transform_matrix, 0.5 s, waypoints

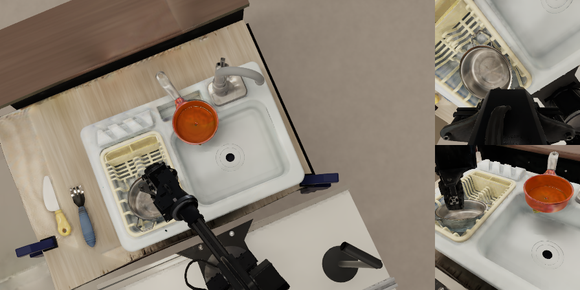R 178 55 140, -12 6 -99, -65 -76 4, 20. Camera 30 12 1444, 15 -7 -99, -41 -91 0
matrix: 0.753 -0.646 -0.124 0.178 -0.645 -0.762 0.055 0.055 -0.131 0.039 -0.991 0.140; gripper: 0.020

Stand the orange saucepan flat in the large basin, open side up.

matrix: 0.989 -0.147 -0.023 0.294 -0.147 -0.989 -0.001 -0.001 -0.022 0.004 -1.000 0.158; gripper: 0.028
